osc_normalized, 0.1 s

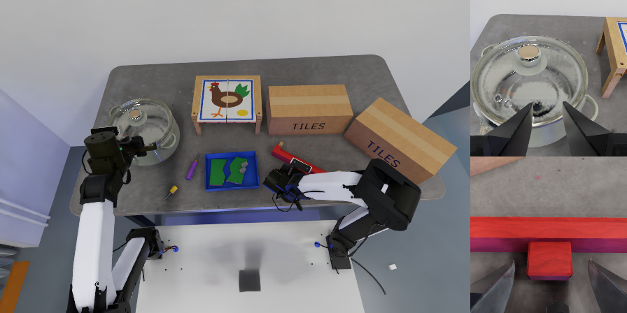R 245 -215 29, 64 -43 -64, -56 -83 -1, 64. L 277 324 260, 84 7 -53, 9 -100 0, 26. Camera -117 22 862, 47 0 -88, -3 -100 -2

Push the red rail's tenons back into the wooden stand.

[0.014, -0.011, -0.013, 0.000, 0.000, 0.000, -0.47, 0.000, 0.000, 0.000, 0.000, 0.000, 0.000, 0.41]
